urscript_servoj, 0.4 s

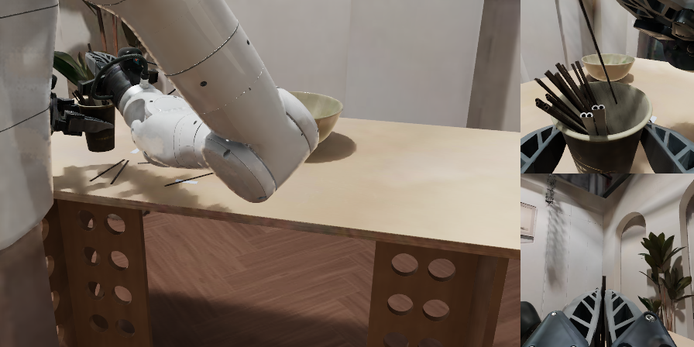R joints -68 -64 32 -88 35 -31 9, 442 128 230, 50 80 34, 85 -53 1, 3. L joints 103 -67 -90 -102 -12 8 -43, 433 118 103, 66 -71 -26, -74 -68 0, 63. Camera -513 -510 450, 88 29 -38, 31 -95 0
servoj([-1.1888, -1.1188, 0.5587, -1.5301, 0.6178, -0.5359, 0.1493]) # right
rq_move(245) # right
servoj([1.7964, -1.1755, -1.5692, -1.7742, -0.2125, 0.1411, -0.7591]) # left
rq_move(67) # left

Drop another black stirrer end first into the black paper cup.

servoj([-1.1944, -1.1319, 0.5556, -1.4830, 0.6209, -0.5689, 0.1697]) # right
rq_move(247) # right
rq_move(86) # left
